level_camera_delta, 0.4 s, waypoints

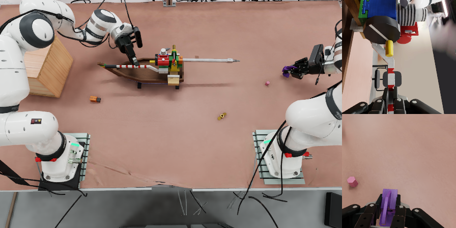R 640 968 650, -62 70 34, 49 0 87, 24. L -169 849 600, 48 -2 -88, 1 -100 2, 12. Camera 1027, 0 93 37, 100 0 0

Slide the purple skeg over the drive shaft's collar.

R503467500485499473476 L500500500500500500488
